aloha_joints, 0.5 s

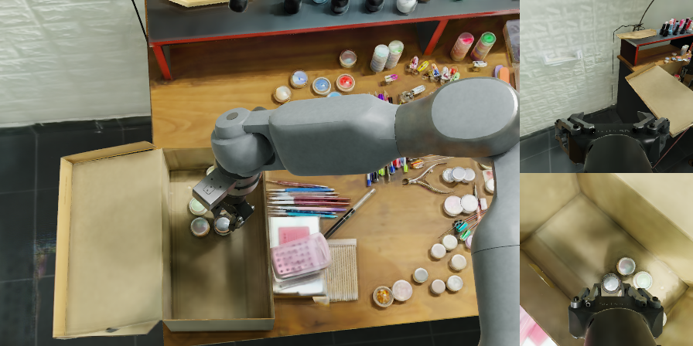R joints -156 -82 91 82 35 -22 -51, 401 76 24, -14 19 -97, 81 59 0, 35. L joints 135 -41 -113 -91 -39 22 75, 296 595 266, 72 -37 -59, -46 -89 -1, 102. Camera 94 63 1201, 32 -6 -95, -18 -98 0
[2.357, -0.716, -1.965, -1.593, -0.676, 0.392, 1.315, 1.00, -2.718, -1.437, 1.583, 1.433, 0.615, -0.392, -0.898, 0.34]

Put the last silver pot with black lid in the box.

[2.357, -0.716, -1.965, -1.593, -0.676, 0.392, 1.315, 1.00, -2.728, -1.442, 1.578, 1.426, 0.608, -0.381, -0.892, 0.27]
